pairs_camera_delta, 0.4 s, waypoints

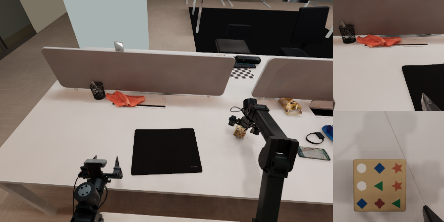R 433 99 990, 16 40 90, 89 34 -31, 87. L -258 206 740, 3 -66 75, 100 3 -1, 87. Camera 847, 2 -70 -72

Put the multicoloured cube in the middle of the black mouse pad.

R: position x=+11 y=+19 z=+51 rotation rx=+0.6 ry=-0.5 rz=-0.6
